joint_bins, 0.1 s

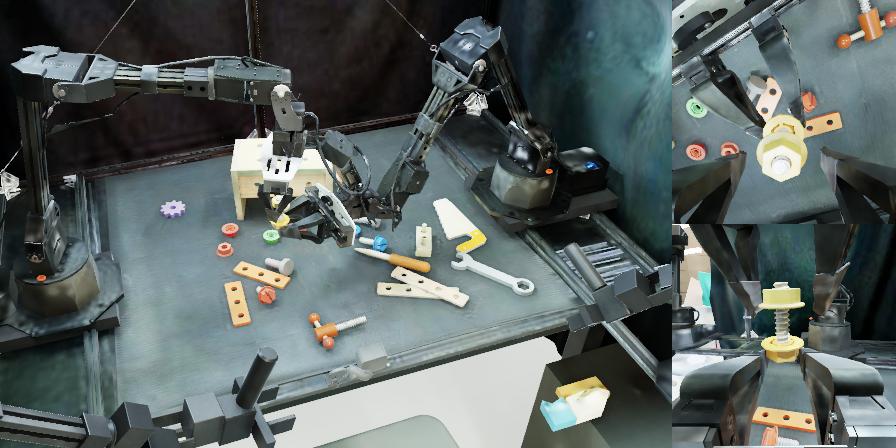R joints 8 30 32 0 -72 0, -85 86 151, -15 98 15, 99 15 0, 24. L joints -14 11 -6 1 88 7, -85 89 195, 4 5 -100, -93 37 -2, 51. Camera -948 278 831, 75 -26 -61, -32 -95 0

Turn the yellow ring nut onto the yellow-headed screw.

128 128 128 128 128 128 62 129 127 129 127 127 84 226
